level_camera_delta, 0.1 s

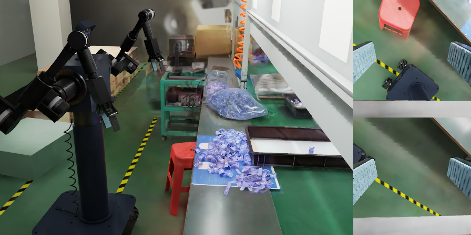R -239 518 1291, 30 95 -5, 49 -20 -85, 84. L -109 523 2278, 27 96 -5, 52 -18 -83, 84. Base. Camera 856, 0 34 94, 100 0 0

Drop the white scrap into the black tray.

R500500500500500500500 B510501500
